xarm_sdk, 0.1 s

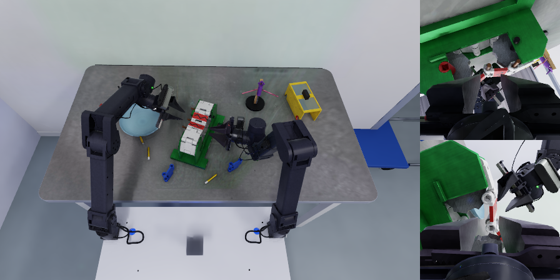R 367 -66 123, 28 96 -6, 31 -3 95, 28. L 432 61 144, -7 -84 -54, 88 -31 36, 28. Camera -166 -34 928, 52 -2 -85, -1 -100 2
right.set_servo_cartesian([366.9, -65.6, 122.7, 93.4, -17.7, 162.9])
right.set_gripper_position(268)
left.set_servo_cartesian([431.7, 61.0, 144.1, 146.4, 49.4, 43.7])
left.set_gripper_position(274)

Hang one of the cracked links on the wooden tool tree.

right.set_servo_cartesian([370.6, -62.3, 125.2, 90.2, -14.4, 163.4])
right.set_gripper_position(260)
left.set_servo_cartesian([429.0, 59.9, 134.3, 147.7, 50.1, 44.5])
